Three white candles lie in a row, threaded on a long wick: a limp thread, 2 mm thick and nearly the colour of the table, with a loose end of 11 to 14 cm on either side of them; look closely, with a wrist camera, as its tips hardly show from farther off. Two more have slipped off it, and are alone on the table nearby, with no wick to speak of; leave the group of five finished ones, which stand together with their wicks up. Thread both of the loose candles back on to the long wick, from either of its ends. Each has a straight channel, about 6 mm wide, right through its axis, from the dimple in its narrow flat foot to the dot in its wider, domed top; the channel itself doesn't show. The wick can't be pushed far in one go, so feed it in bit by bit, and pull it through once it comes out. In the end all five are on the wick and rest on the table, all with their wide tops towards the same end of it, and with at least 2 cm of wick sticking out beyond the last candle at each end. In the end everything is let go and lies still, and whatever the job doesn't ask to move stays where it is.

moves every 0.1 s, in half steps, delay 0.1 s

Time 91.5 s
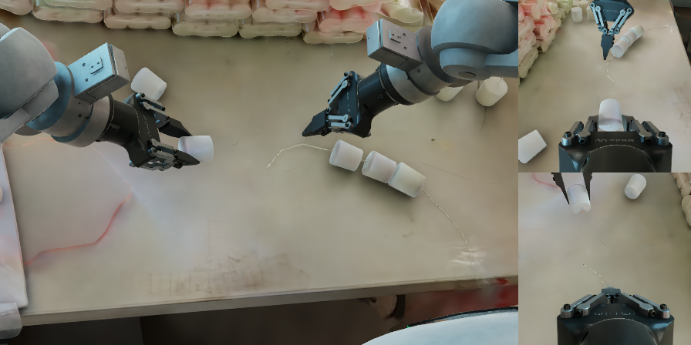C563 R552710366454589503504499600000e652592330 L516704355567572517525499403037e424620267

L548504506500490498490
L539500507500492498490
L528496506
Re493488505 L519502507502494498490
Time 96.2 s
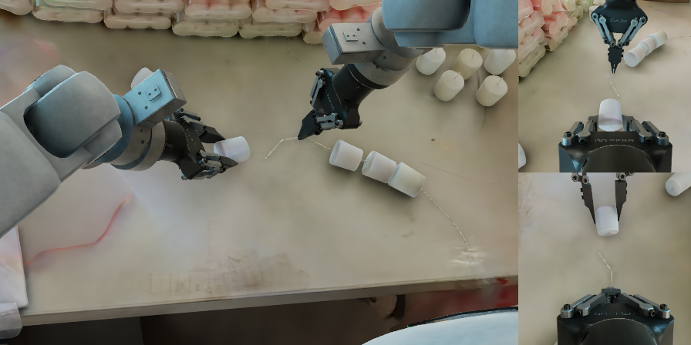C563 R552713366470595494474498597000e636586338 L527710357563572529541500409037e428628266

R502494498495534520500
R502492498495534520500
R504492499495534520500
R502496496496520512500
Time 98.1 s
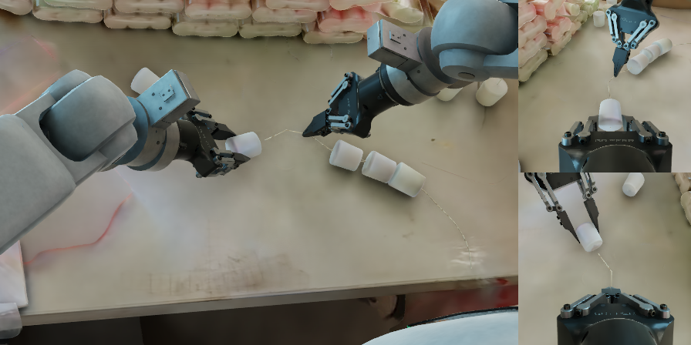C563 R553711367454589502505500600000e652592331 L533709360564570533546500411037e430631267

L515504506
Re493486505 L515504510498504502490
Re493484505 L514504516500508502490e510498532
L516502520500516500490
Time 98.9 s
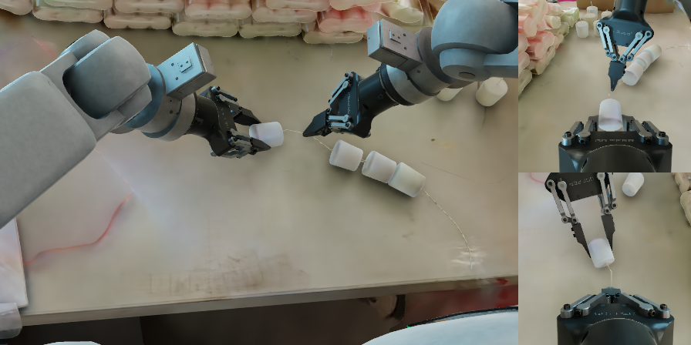C563 R553711367454589502505500600000e651591331 L540709365572567516522500402037e437632281

L506512519500534498490
L512510516500526500490
Re493488505 L515510512500518500490
R497498496e493488505 L513506508500510500490
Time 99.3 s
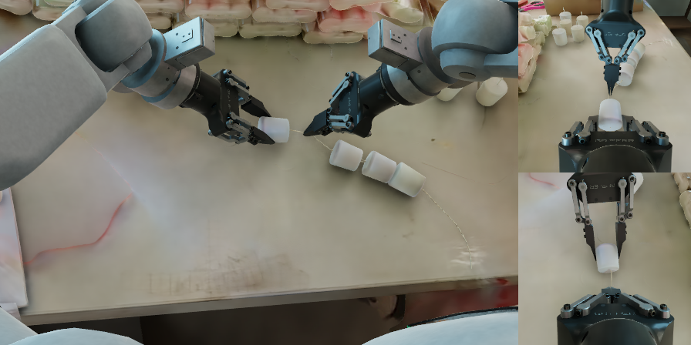C563 R552711367453588502505500600000e651590331 L544710367575566501501500400037e444632291

L509506505500506500490
L510504501500506500490
L512504500500506500490
L510502501500506500490
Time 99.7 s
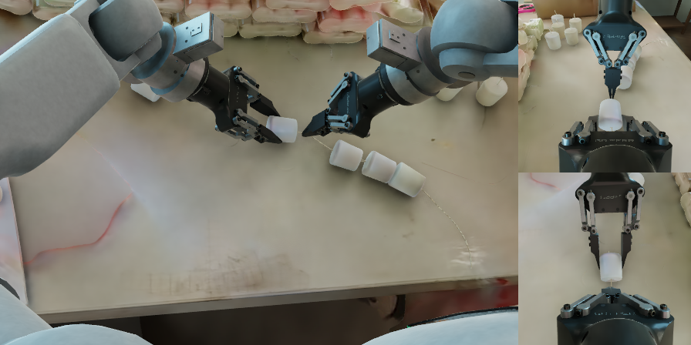C563 R552711367454589502505500600000e650589332 L546711368575566498497500400037e447632294

L508502501
R500504500 L504506502
R500510500500500502500 L502510502500502502490
R500510500 L500510500
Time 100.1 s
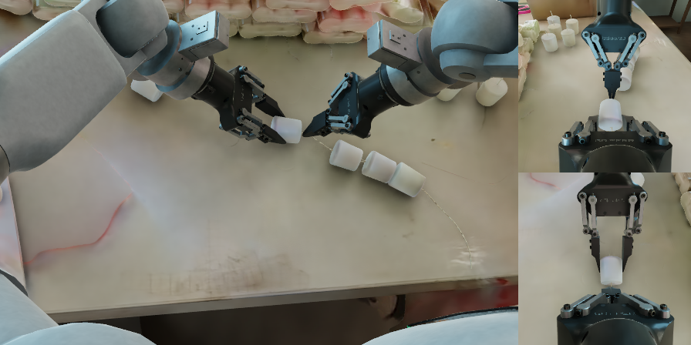C563 R552711367454589503505500600000e650589332 L547711368575566496495500400037e448633296

R500506500 L500506502
hold
hold
hold
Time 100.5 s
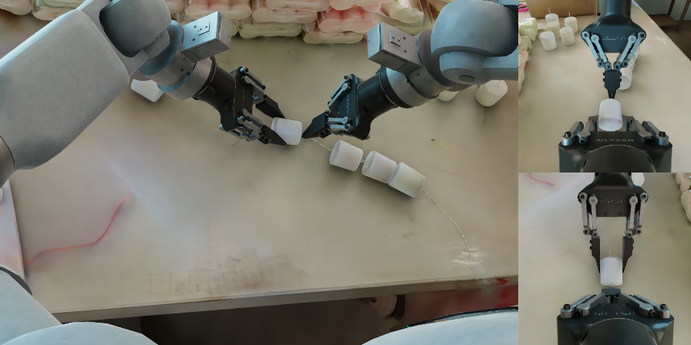C563 R552712367453588503505500600000e650590332 L547712368575566495494499400037e449633296

hold
R500500500500500500540 L498502500500498500514
R500500500500500500540 L498500500500498500511
R500500500500500500540 L498500498500500500508
R500500500500500500521
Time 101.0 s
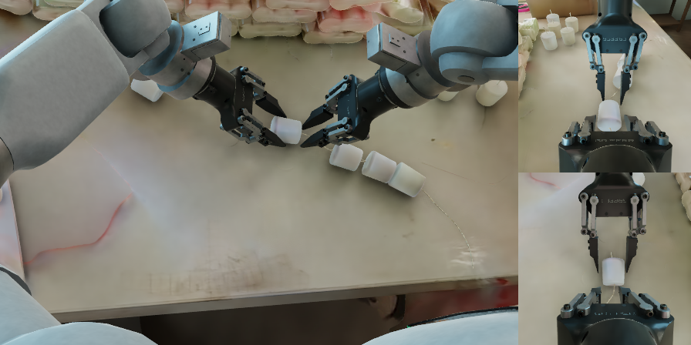C563 R552712367453588502505500600033e650590332 L547712368575566496495500400046e449633296

R500500500500500500509
hold
hold
hold
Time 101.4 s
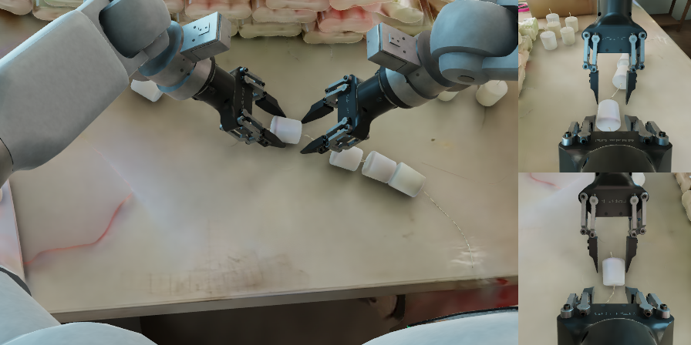C563 R552712367453588502505500600048e648590333 L547712368575566496495500400047e449633296

hold
R488502502501500494500 L488502500499500504500
R473502505500502486500 L476504501501500506500
R461500507500502484500 L467504502501500508500
R458496513500500484500 L470506500501500510500
R476498511501500492480 L482502500501500506460
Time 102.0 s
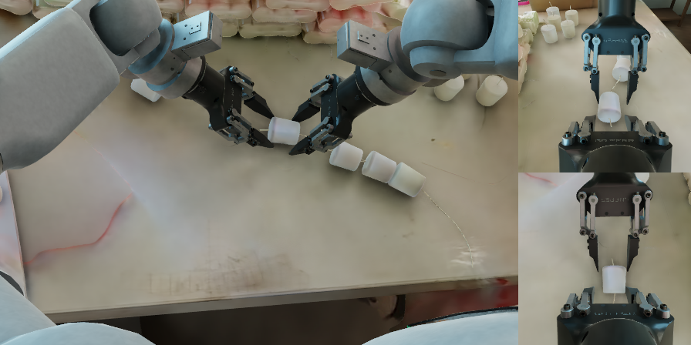C563 R548714367462593502506500600048e643590335 L542713368572569496495500400047e447632296

R489496509502500498480e481488508 L496500499500502502460
R503498506500502500486e494488503 L500500500500500500464
R503498504500500498493 L502500502500500500483
R503500504500502500493
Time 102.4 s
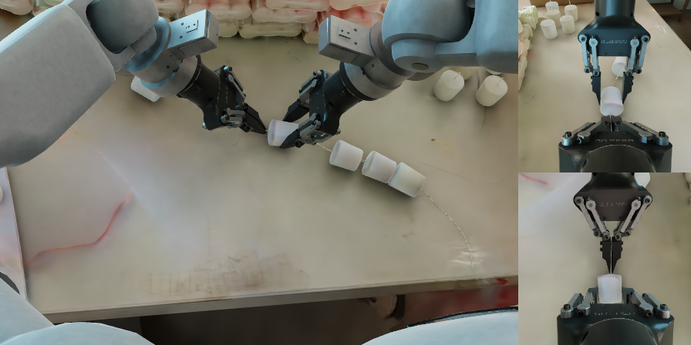C563 R545713367464593502505500600036e638588337 L541713368571571496495500400001e446631296

R501500504500502500493
hold
hold
R506500499 L494500497
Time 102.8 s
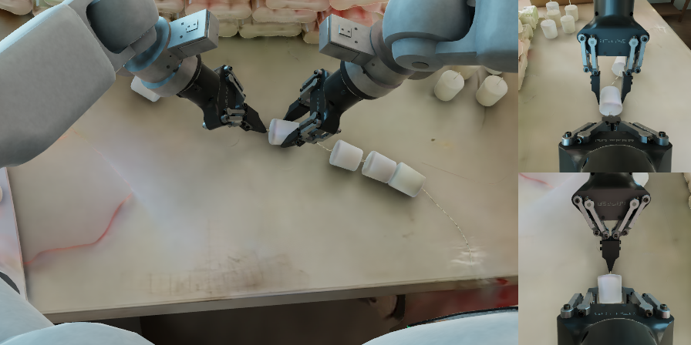C563 R545713368464593502506500600036e638588337 L541713368571571496495500400000e446631296

R510500497 L488498496
R515500496 L480498497
R515500496e498476502 L478498497
R517500494e496472501 L474498497
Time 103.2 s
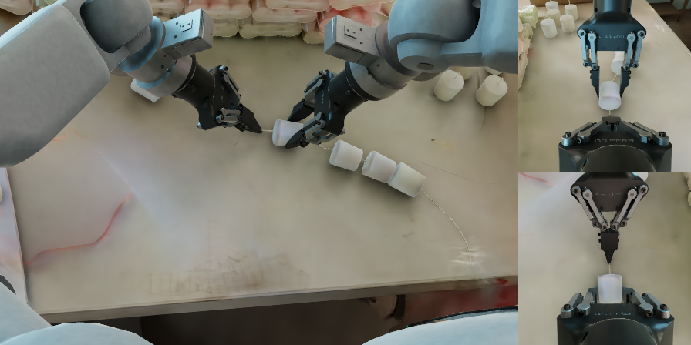C563 R548713367464593502507500600036e639587337 L538713367571571496495499400000e445630295

R521500495 L472498496
R517500492 L474500497
R517500494 L478500497
R513500494 L482500498
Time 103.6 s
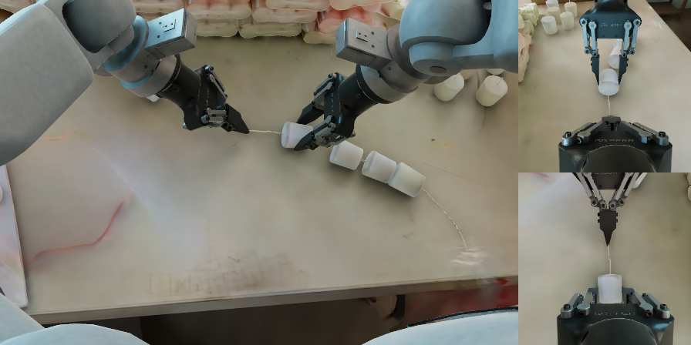C563 R551713367464593502507500600036e639584337 L534713367571571496494500400000e443629294

R509500495e492480503 L488502500
R506500497e489478505 L490502499
R508500497 L488500498
R509500495 L484500498
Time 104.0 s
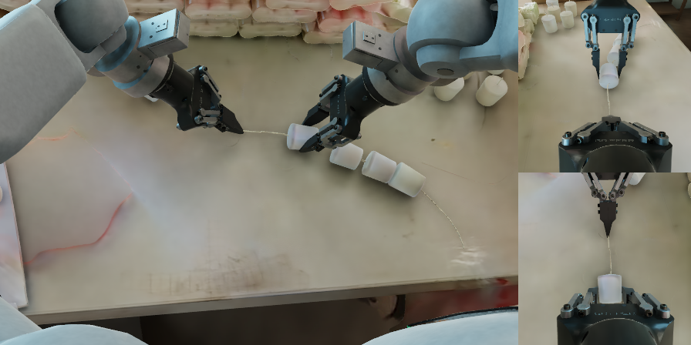C563 R552713366464593502507500600036e639582337 L532713367571571496494500400000e442629293

R509500495 L484500500
R508500497 L488500498
R504500499e496488501 L492500499
Re494488501 L496500499
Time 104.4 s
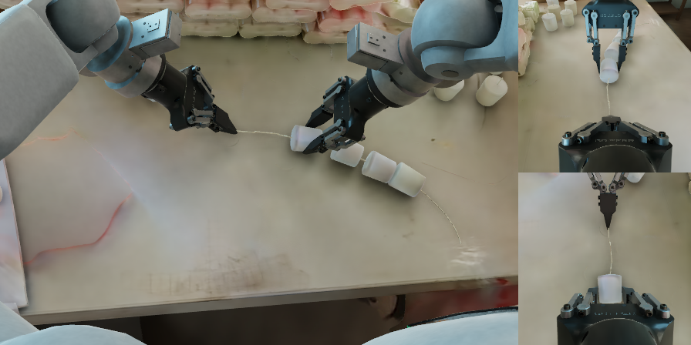C563 R554713366464593502507500600036e640581337 L530713366570571496495500400000e441628292

hold
hold
hold
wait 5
R500500498500500500514
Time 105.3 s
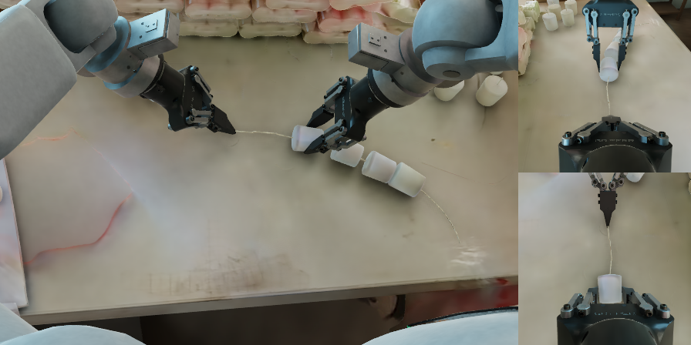C563 R554713366464593502506500600036e639580337 L529713366571571496495499400000e441628292

R500500498500500500511
R500498500500500500509
hold
hold
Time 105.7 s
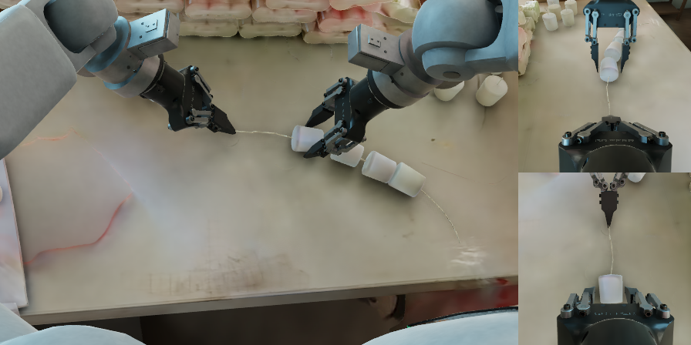C563 R554713365464593502506500600046e639580337 L529713366571571496495499400000e441628292

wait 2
R475500503500498498500
R451502508501496494500
R433500508501496494500
R434500510499496494500
